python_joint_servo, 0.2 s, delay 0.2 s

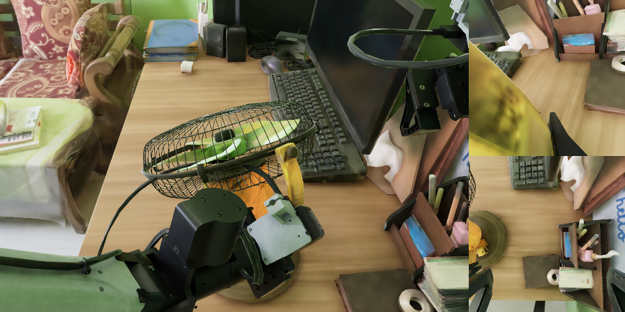R joints -13 78 98 -84 -7 -11, 277 -271 305, 45 2 -89, 1 -100 -2, 98. L joints -52 83 30 32 4 21, 243 -100 133, 52 -77 -37, -85 -42 -31, 8. Camera -53 -11 560, 74 -1 -67, -2 -100 -1
right.servo_j([-0.228, 1.363, 1.717, -1.471, -0.122, -0.196])
right.gripper.move(0.098)
left.servo_j([-0.907, 1.457, 0.528, 0.552, 0.071, 0.364])
left.gripper.move(0.008)

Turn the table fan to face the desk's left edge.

left.servo_j([-1.041, 1.643, 0.744, 0.474, -0.528, 0.093])
left.gripper.move(0.000)
